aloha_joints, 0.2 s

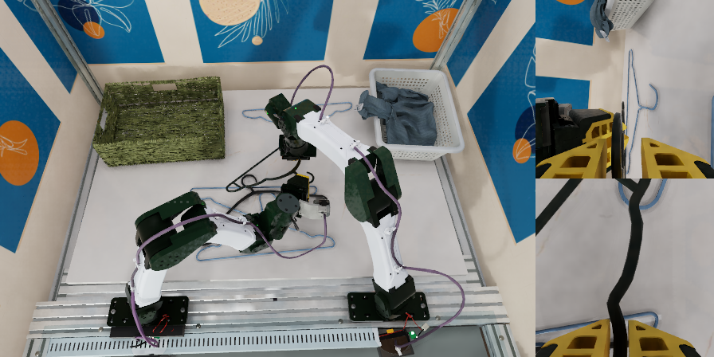R joints 32 126 111 -68 14 36, 410 -100 103, 23 -15 -96, -11 -99 13, 9. L joints -63 115 53 46 -31 70, 309 -107 125, 84 -50 -23, -30 -6 -95, 18. Camera -167 -5 971, 50 0 -87, -2 -100 -1
[-1.097, 2.006, 0.928, 0.808, -0.540, 1.222, 0.19, 0.563, 2.199, 1.941, -1.186, 0.250, 0.629, 0.09]

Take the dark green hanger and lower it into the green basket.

[-1.082, 2.006, 0.926, 0.824, -0.532, 1.215, 0.00, 0.563, 2.200, 1.941, -1.186, 0.250, 0.629, 0.00]
